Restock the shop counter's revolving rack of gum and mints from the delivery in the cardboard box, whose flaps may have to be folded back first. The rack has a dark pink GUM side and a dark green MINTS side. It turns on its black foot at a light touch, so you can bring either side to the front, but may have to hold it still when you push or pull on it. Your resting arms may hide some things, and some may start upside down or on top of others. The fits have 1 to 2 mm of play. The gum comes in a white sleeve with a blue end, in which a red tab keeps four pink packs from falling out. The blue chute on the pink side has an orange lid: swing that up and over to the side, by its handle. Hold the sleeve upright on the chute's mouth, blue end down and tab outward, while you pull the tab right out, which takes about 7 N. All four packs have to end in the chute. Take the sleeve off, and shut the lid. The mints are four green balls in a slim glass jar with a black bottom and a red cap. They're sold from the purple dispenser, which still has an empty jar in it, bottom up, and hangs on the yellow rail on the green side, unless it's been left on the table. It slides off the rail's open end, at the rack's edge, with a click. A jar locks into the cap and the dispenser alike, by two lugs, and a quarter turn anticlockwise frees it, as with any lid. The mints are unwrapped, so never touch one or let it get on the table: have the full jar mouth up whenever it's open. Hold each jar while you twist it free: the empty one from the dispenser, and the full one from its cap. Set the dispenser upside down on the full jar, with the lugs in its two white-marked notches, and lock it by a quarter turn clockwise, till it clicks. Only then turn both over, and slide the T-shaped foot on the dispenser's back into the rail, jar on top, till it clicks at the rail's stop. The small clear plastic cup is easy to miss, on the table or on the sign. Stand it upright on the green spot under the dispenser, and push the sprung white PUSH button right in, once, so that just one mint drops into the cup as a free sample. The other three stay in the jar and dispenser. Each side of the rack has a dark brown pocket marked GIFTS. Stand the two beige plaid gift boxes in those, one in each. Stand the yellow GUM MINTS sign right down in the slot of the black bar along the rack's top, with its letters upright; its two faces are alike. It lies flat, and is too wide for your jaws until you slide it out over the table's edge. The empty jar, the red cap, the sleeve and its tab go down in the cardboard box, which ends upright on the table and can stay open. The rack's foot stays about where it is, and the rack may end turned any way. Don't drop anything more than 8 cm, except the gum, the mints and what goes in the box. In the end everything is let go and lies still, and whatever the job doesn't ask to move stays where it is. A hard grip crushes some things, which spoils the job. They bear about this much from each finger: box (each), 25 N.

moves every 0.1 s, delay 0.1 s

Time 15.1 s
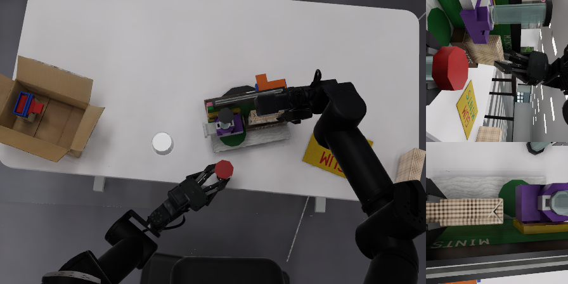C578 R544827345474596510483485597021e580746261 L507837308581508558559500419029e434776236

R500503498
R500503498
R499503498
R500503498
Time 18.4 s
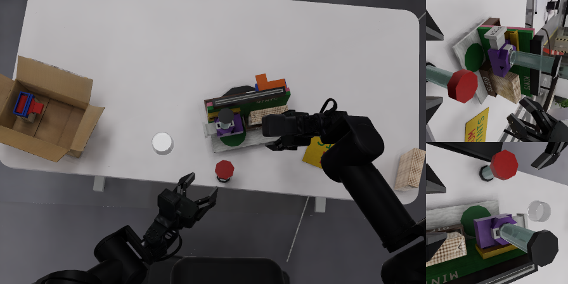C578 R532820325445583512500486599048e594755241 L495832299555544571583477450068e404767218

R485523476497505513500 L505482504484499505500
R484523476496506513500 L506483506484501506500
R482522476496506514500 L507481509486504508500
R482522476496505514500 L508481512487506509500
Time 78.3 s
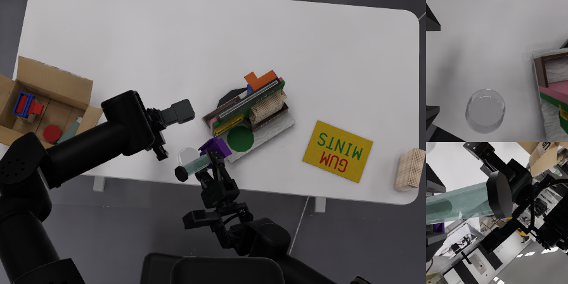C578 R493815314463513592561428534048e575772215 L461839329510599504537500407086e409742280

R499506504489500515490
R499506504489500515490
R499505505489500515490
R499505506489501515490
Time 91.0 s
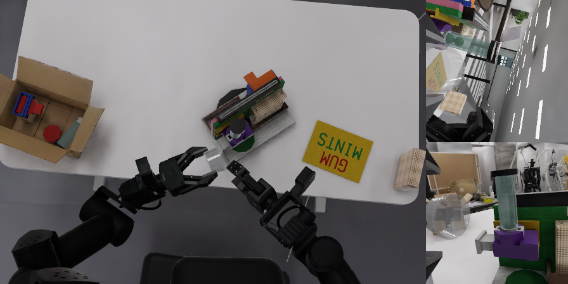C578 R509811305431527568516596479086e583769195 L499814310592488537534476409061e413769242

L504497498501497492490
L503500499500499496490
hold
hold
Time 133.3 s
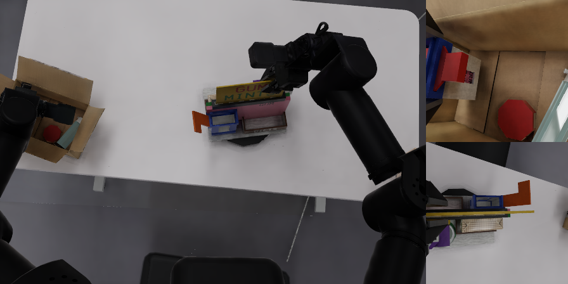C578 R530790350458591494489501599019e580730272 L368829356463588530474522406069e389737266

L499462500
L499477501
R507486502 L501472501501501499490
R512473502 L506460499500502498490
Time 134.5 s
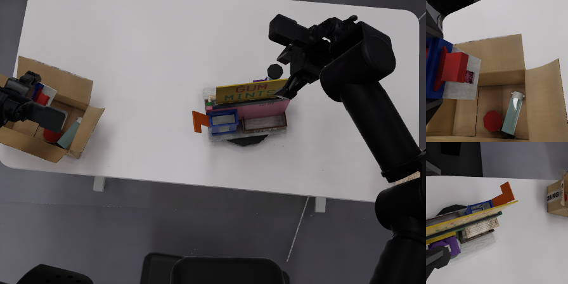C578 R535775348448585491520522595084e585726271 L390796350502589545458541419069e371714250

R492499486491515504500e506503496 L530487493504508487490
R491500485491515504500e506504496 L530488493505508486490
R490501484490514504500 L531490493505507485490
R488501483490514504500 L530492492504506485490
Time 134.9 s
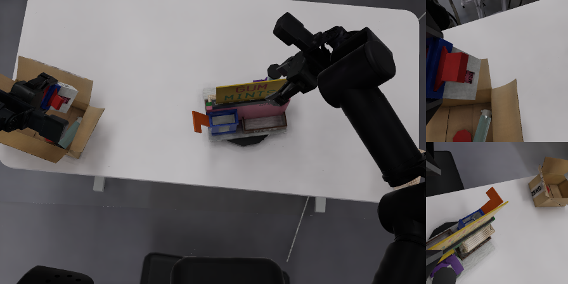C578 R532775342441581492540537584084e586728270 L404790348527583549460556428069e370710247

R485502482490515504500 L532495491504506485490
R483502481491515505500 L532496492504505485490
R481503480491514506500 L531498492504503484490
R481503480490514506500 L532498492504503484490
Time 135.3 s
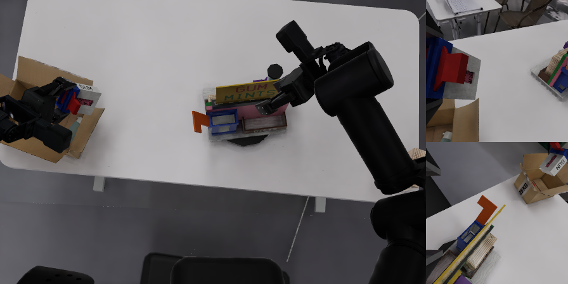C578 R526776335436577496555550567084e586734267 L418787345549570552470570435069e369710246

R480503480490515506500 L532501491504502484490
R486502482489518504500 L532501492504501483490
R484500480487520504500e510508490 L533503490503501483490
R480499476486522505500e506520483 L533502490504500484490
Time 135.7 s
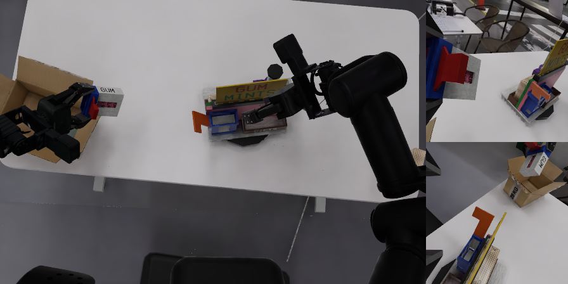C578 R518779329431572500562560551084e587738264 L433786341567549555489580441069e370714247

R479499474484524506500e508527476 L533503489504499484490
R479499475483525507500e514529470 L535503488503499483490
R481500475481527507500e516529465 L535504487503498483490
R482504474480526506500e516530462 L535503487504497483490
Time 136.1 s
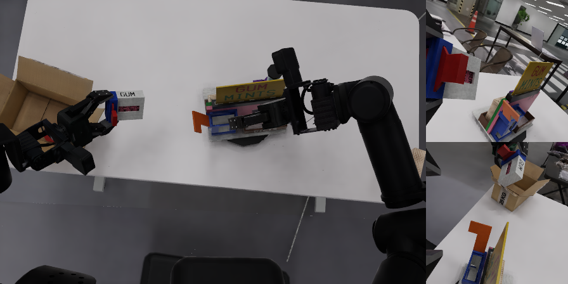C578 R511777325426567508565569531084e589744258 L445785338574530560509584446069e372720247

R483507474480523504500e511528463 L535503485503496484490e507526495
R484508477485516504500 L534503484503496485490e508528493
R484499487490514505500 L533503482503495484490
R485497491490515504500 L533503483503494485490
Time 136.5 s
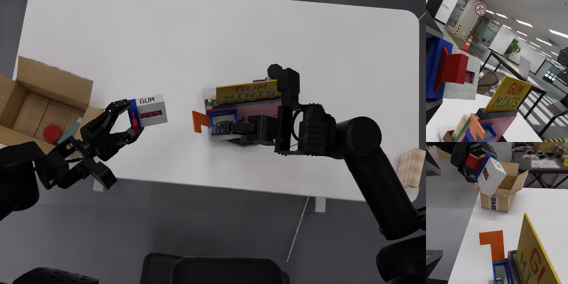C578 R504778318425564515564577494084e592753246 L458785332574509566532582453069e375730246

R485493493490515504500 L533500482503494485490
R485491494490514505500 L533500481503494485490
R490493496494508504500 L521501488501497492490
R492493498495507503500 L518500489501497493490
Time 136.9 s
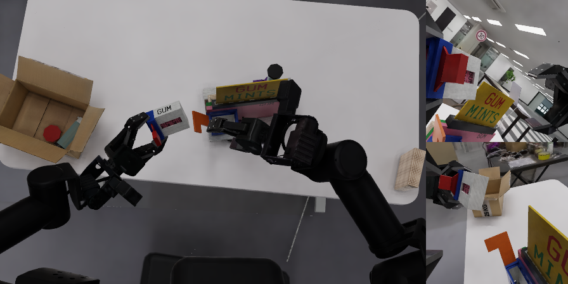C578 R500775317425562522556578471084e589759239 L469785326568492573551576461069e380741244

R492491502494509503500 L517497490503495492490
R490490500495508504500 L521499486501496492490
R494494500497505502500 L512500491500498496490
R497497499 L510499493501498496490
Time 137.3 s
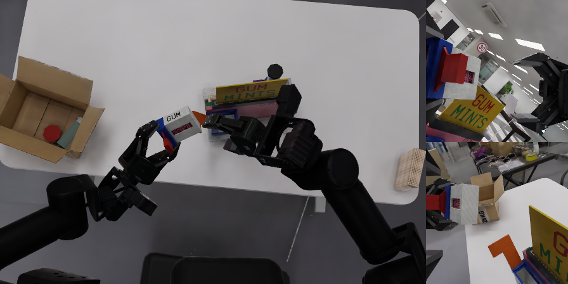C578 R498773318426562526551577462084e587761237 L475784322564485576559573465069e382745242

R499498500 L509498494501497496490
L511499493500498496490
L509499494501498497490
L508499494501498497490
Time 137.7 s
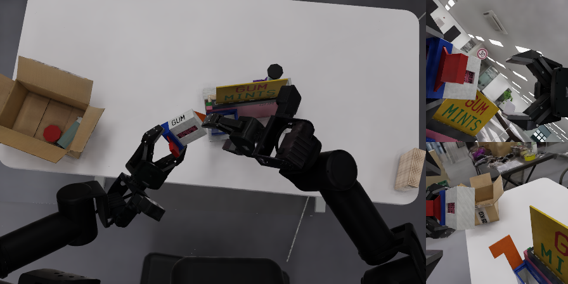C578 R498773318426562526551577462084e587761237 L477783320560480578564570469069e384748241

L508499494500499497490
L507499495500499497490
L506499496501499498490
L505500497
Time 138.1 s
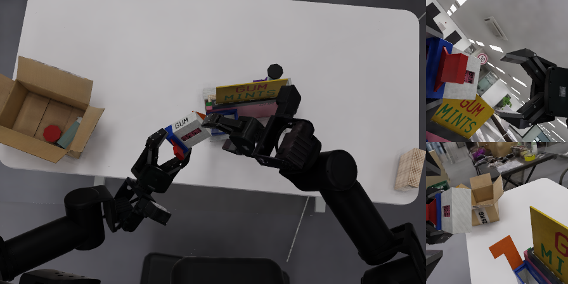C578 R498772318426562526551577462084e587761237 L480783318557477579567568471069e386750240

L502500498
hold
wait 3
R491507503
R485512505
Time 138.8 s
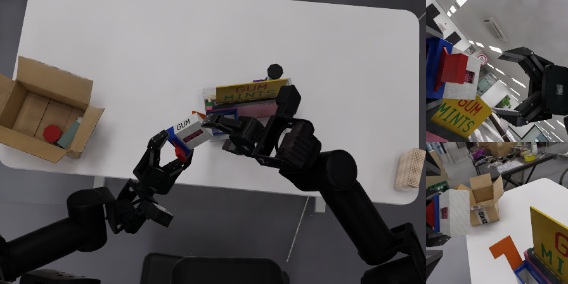C578 R497773318426561526550577462084e586762238 L480783318557477579567568471069e386751240

R486510503
R490508504
R490508504
R491507503501500499500
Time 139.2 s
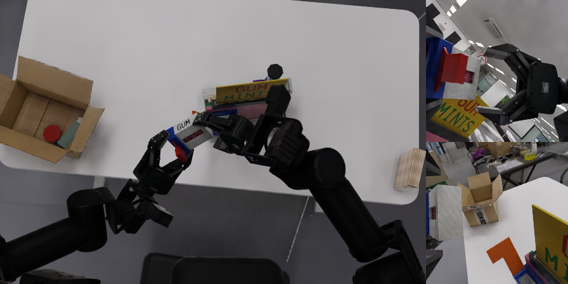C578 R492778320426561526550577461084e582763239 L480783318557477579567568471069e386751240

R492505502
R493504503
R496503502
R496503502
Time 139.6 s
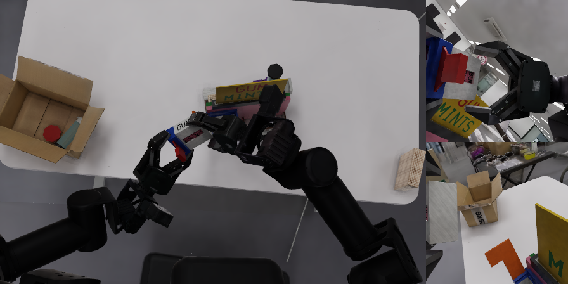C578 R489779321426562527551577462084e580763240 L480783318557477579567568471069e386751240

R495504503
R494504502
R497502502
R499501501500500500460
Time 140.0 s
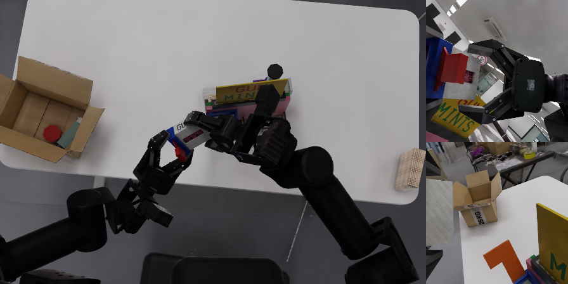C578 R487781321426562527551577461078e579764240 L480783318557477579567568471069e386751240

R500500501501500500460
R499500500501500500460
R500500500500500500460
R500500500500500500460
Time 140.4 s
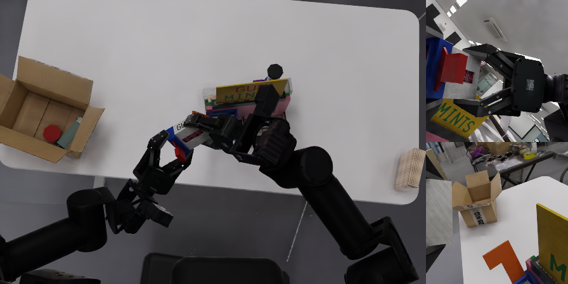C578 R487781322426562527551577462065e579764240 L480783318557477579567568471069e386751240

R500500500500500500460
hold
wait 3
L501500500500500500520
L501500500500500500520
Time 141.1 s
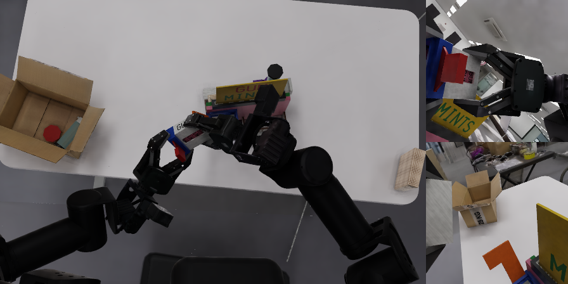C578 R487781322426562527551577462065e579764240 L480783318557477579567568471070e386751240

L500500500500500500517
L500500501500500500505
hold
hold
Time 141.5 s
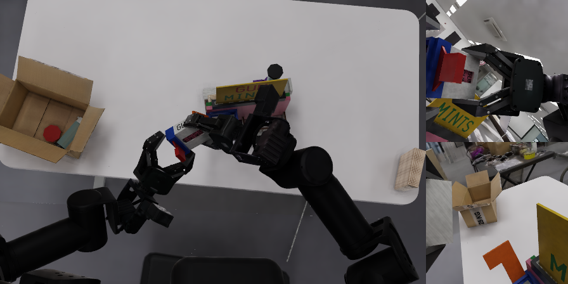C578 R487781322426562527550577462065e579763241 L481783318557477579567568471088e386751240

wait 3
R504505504504499494490 L492504489
R508509508508497489490 L484507478
R510509510510496486490 L482512471499500500460
R510509511511496485490 L483513470499500500460
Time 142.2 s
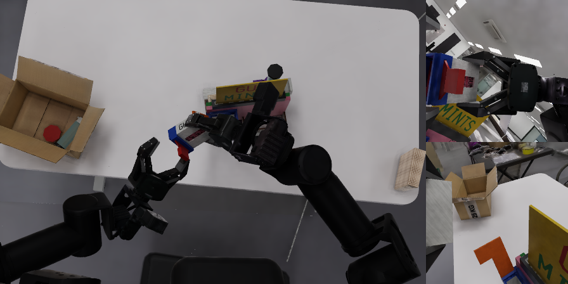C578 R490784324434568531562573470065e580762243 L475784312557476579568568472077e385749238

R509507510511496486490 L493520478499500502460
R510507510510496486490 L501527488500500503471
R511507510510496485490 L511528499503500508482
R511507511510496485490 L517528506505500513492
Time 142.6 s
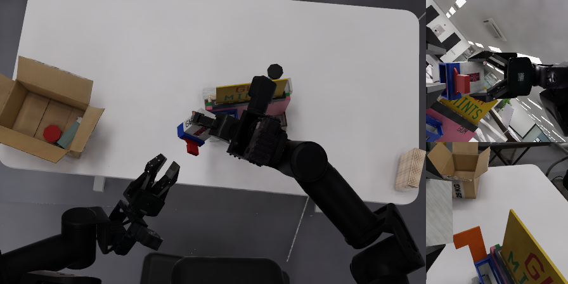C578 R494787328448576538577561484065e581759247 L475794306559479578563573473030e386751236

R510507511510496486490 L520524511506500515500
R510508511511497485490 L522524513507501517500
R511509510511497485490 L522522515507501516500
R509510508510496486490 L522522516507500515500
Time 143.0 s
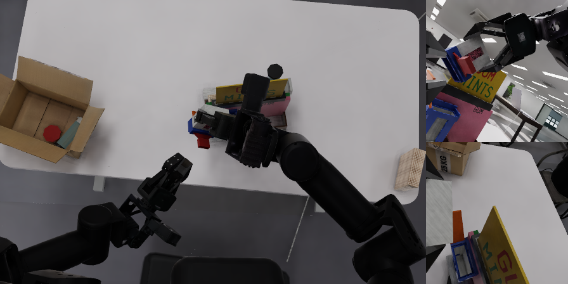C578 R498791333463580548589545496065e582756250 L484804311564486576543588480028e392757238

R510512509510496486490 L523522515507500515500e522517504
R510515510510496486490 L523522514506501515500
R507510506505497491490 L512512510503500508500
R505510504504498492490 L511510508504500507500
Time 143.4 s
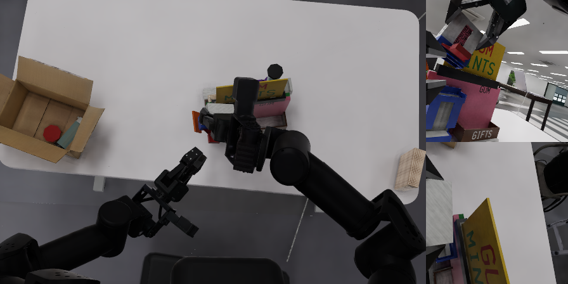C578 R502796336474579555596528505065e582755252 L492812316567491574526596488028e400763240

R507511507507498491490 L513515508505500510500
R504513505506498492490 L514514508504500510500
R503508503503499495490 L509508506502500506500
R502507503503499496490 L507506504502500505500
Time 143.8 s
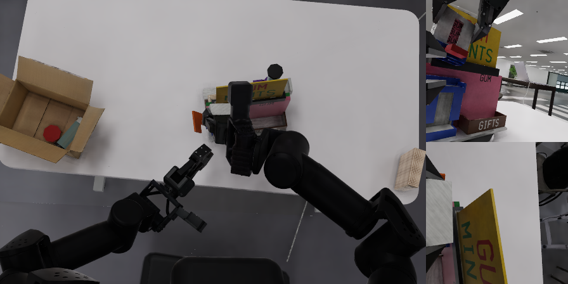C578 R504800338481577560598517508065e581755253 L496817318567496574514599494028e405765242

R503508504504498495490 L507508503503501506500
R502509503503498495490 L507507503502501505500
R502506503502499496490 L505506503502500504500
R501505502502499497490 L504505502502500504500
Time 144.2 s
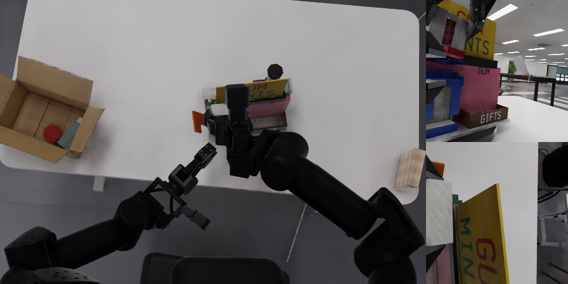C578 R506804339485576563599510511065e581755253 L499820320568498573506600497028e407766243

R501506503503499497490 L504506502502500504500
R501506503503499497490 L505506503502500504500
R501505502502500497490 L504505502501500504500
R500502501 L502502501
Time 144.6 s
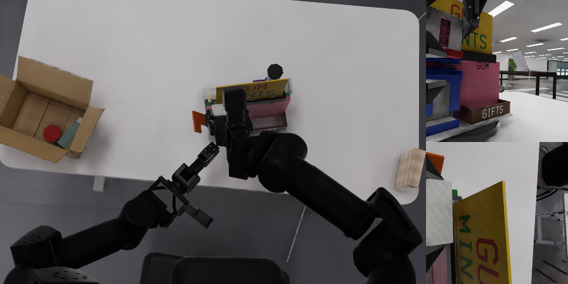C578 R506806340488574566599506512065e580755253 L500823321568500573500600499028e409767244

hold
hold
hold
R501504501500500502490
R502508502499500504490
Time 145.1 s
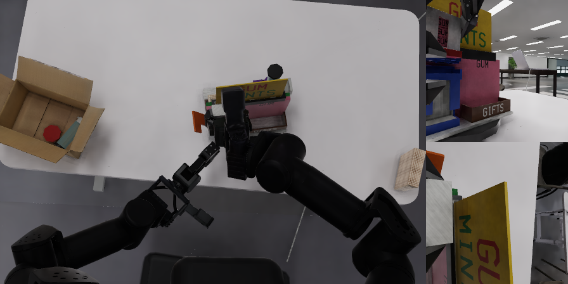C578 R506806341487574566599507512065e580755253 L500823321568500573500600500028e409767244

R504510501499501503490
R505509502500501500490
R504508501500501498490
R502506500
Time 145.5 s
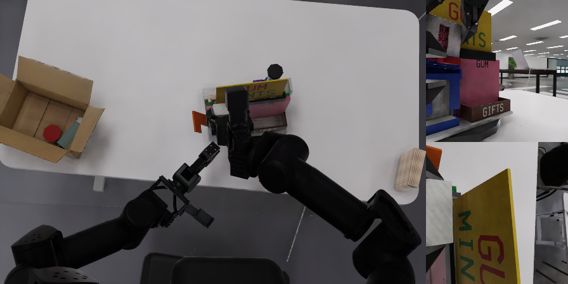C578 R507809341487574566599508511065e580755252 L501823321568500573500600500028e409767244

R499504500500500498490
R498504500500500496490
R498504500500500495490
R497503500501499495490
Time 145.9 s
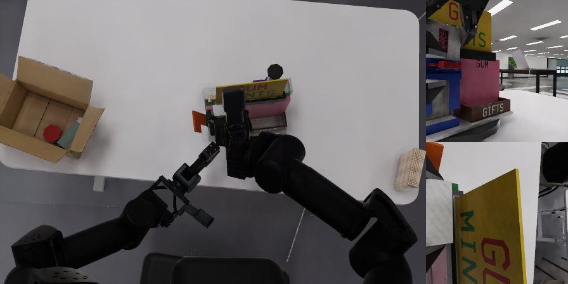C578 R506811341490574566599503511065e578756253 L501823321568500573500600500028e409767244

R498502500500499497490
hold
hold
hold
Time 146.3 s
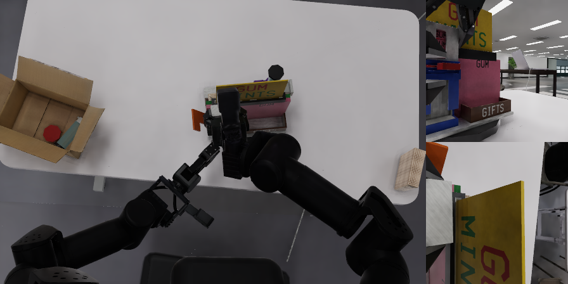C578 R506811342492574566599501512065e577756254 L501823321568500573500600500028e410767245

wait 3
R501501500500502500490 L506498508500502500500
R501501500500503500490 L510497515500503500500
L508496516
L507498512
L507500509
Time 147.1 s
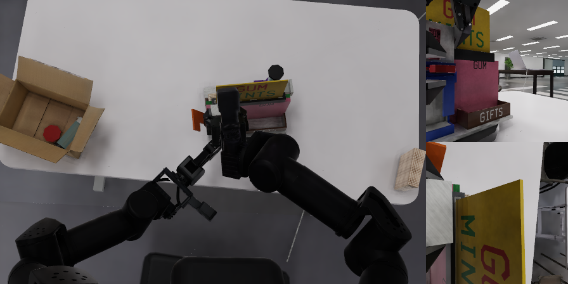C578 R506811342493574567600501510065e576756254 L504822326570500571499600500028e412767248

L506500508
L505501507500501500500
L505501506
L504500507
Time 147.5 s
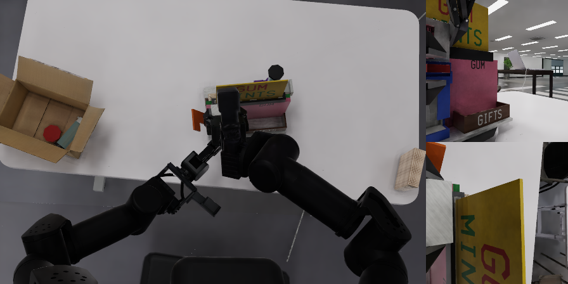C578 R506811342493574567600501509065e576756254 L507822328571500571499600500028e415768250

L505500506
L504501505
L503501503499500500472
L500501501499500500472
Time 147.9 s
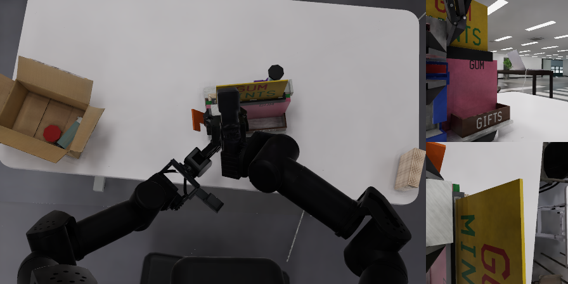C578 R506811342493574567600501509065e576756254 L509822330571501571499600500016e417768251

L499500500500500500484
L499500500500500500491
L499501500500500500491
L499501500500500500491
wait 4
L500500497
L501500493
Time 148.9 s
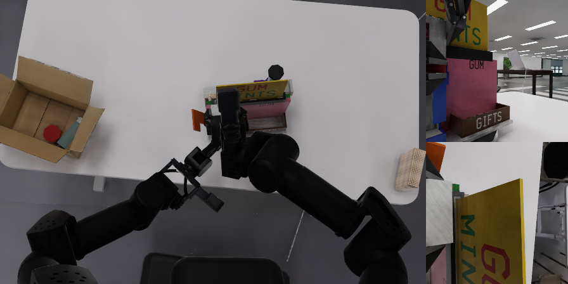C578 R506811342493574567600501509065e576756254 L509822330571500571499600500010e416768251

L502500488
L503500483
L504500479
L504500479
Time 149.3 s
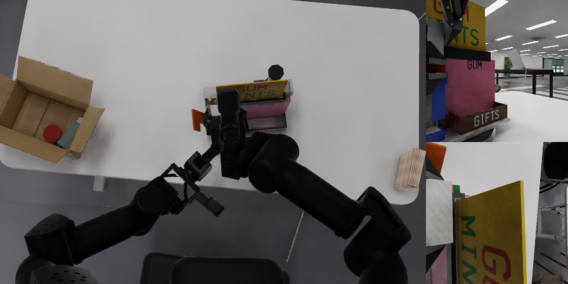C578 R506811342493574567600501509065e576756254 L509822325570501571499600500010e415768249

L504500482
L503500488
L503500490
L502500491
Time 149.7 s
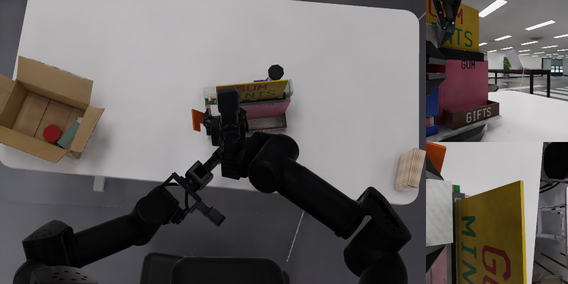C578 R506811342493574567600501509065e576756254 L509822321571501571499600500010e414769246

L502499490
L502499490
L502499491
L502499491
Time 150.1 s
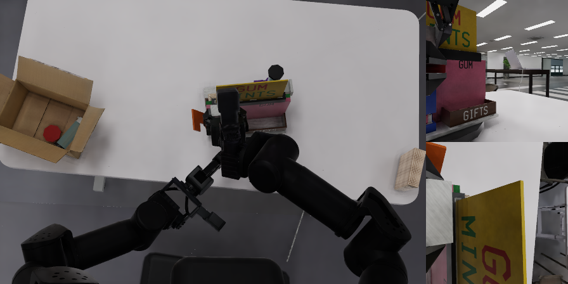C578 R506811342493574567600501509065e576756254 L509822317571501571499600500010e413769244

L502499493
L502500496
L501499498
L501499499
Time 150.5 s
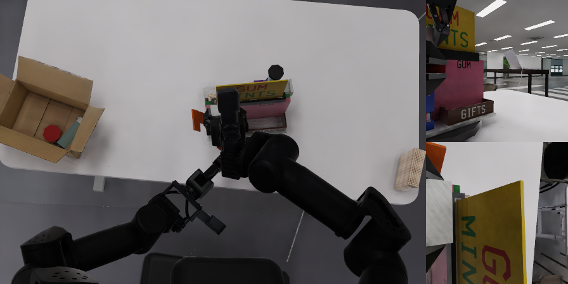C578 R506811342493574567600501509065e576756254 L510822316571501571499600500010e412768243

L501499499
L501499499
L501499499
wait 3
R501500501500501499520 L488497497
R501500501500501499520 L474495494
R499500500500500500517 L465495497
R497496501501500501505 L464494500
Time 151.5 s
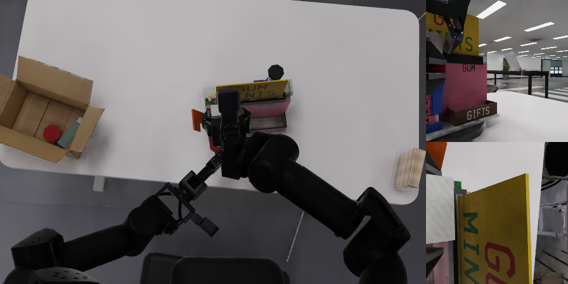C578 R507812341495575566600500508083e577756253 L502820314571500570500600500010e406766242

R499485491 L465493504
R501475481 L465493506
R501483487 L479496504
R504484487500499500473 L480496504
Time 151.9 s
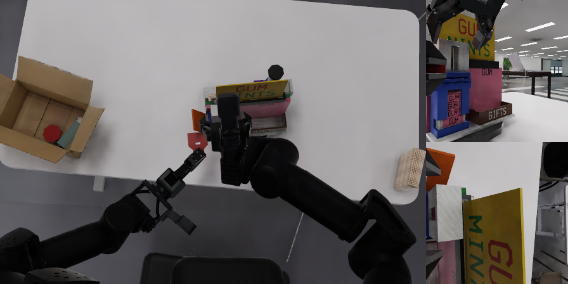C578 R506806336494574567600501508084e579756252 L489817317571501571499600500010e397760242

R507478480500500500473 L476494505499499500491
R505480485501500500481 L477496506
R514490487 L477495506498498502491
R525493485 L471493507496497502491
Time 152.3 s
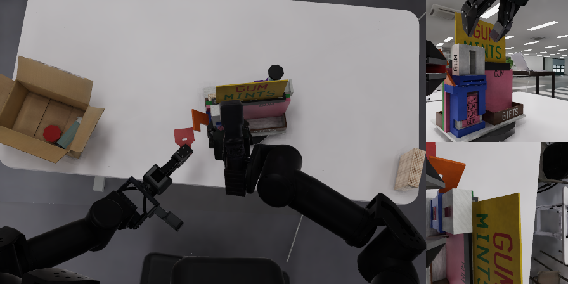C578 R509799329493574567600501509057e585755248 L481815318570502572498600498010e392756242

R533497486 L465492510495496504491
R534500488 L466493509493495505491
R535503490 L466492510493494505491
R535504491499502501500 L466492510493494505491e482479493
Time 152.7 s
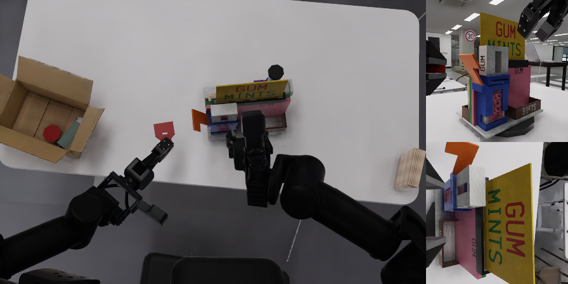C578 R523799323493575566600501509057e597752240 L466812324563515577492599488010e383747241

R536505491498504502500 L466493510493494505491e484479494
R536505492498504502500 L466493509493494505491
R536505492497504502500 L467493510493495505491
R536506492497505502500 L467493511493495504491
